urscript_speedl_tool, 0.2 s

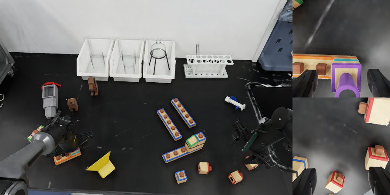R 319 666 325, -23 97 7, 51 19 -84, 55. L -272 724 362, -13 97 20, 88 2 48, 55. Camera 766, 0 76 65, 100 0 0

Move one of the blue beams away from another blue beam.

speedl(in_tool([0.039, -0.104, -0.045, 0.11, 0.18, -0.50]), a=5) # right
rq_move(111) # right
speedl(in_tool([0.003, 0.000, -0.049, 0.00, 0.00, 0.00]), a=5) # left
rq_move(111) # left
